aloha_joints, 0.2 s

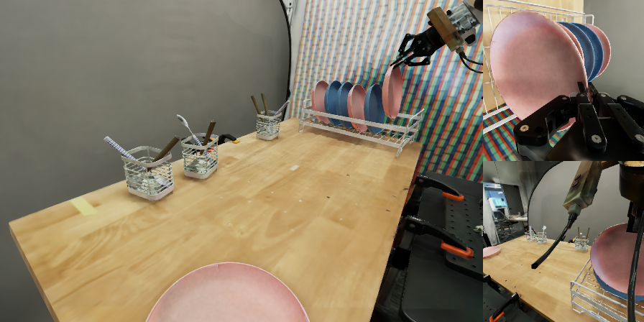R joints -10 -2 -44 -134 70 144 -17, 412 -430 300, 72 -4 -69, 69 -5 72, 5. Camera 230 630 319, 59 -69 -42, -75 -66 3
[-0.174, -0.028, -0.773, -2.342, 1.216, 2.521, -0.292, 0.06]

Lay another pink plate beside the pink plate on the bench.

[-0.166, -0.062, -0.764, -2.349, 1.162, 2.542, -0.237, 0.00]
